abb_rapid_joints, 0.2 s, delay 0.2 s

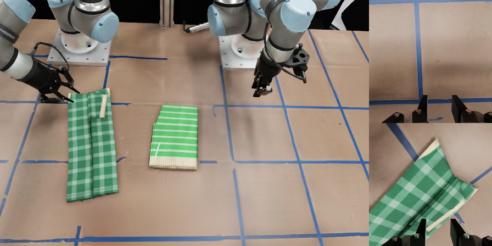R joints 56 -98 136 -107 -68 88, 343 -320 92, -8 51 -86, -80 49 36, 32. L joints -78 -73 -133 -65 90 -76, 349 312 151, 0 0 -100, 100 -3 0, 32. Camera 860 6 810, -50 7 -86, 3 100 7
T_ROB_R: MoveAbsJ [56.3,-97.5,135.6,-107.1,-67.8,87.7], vmax, fine, tool0;
T_ROB_R: g_MoveTo 31.7;
T_ROB_L: MoveAbsJ [-78.1,-72.6,-132.6,-64.5,90.0,-76.3], vmax, fine, tool0;
T_ROB_L: g_MoveTo 31.7;

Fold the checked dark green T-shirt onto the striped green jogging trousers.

T_ROB_R: MoveAbsJ [54.6,-114.3,146.3,-113.6,-78.3,58.3], vmax, fine, tool0;
T_ROB_R: g_MoveTo 31.6;
T_ROB_L: g_MoveTo 31.6;
